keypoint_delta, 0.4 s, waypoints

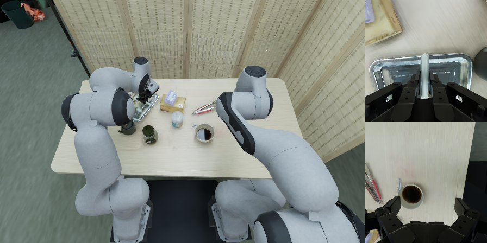R 256 789 487, 2 100 2, 3 2 -100, 85. L -212 998 761, -7 100 1, -55 -3 -83, 13. Camera 1106, 2 85 52, 100 -2 0

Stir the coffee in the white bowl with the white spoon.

L499494499508501511494500490
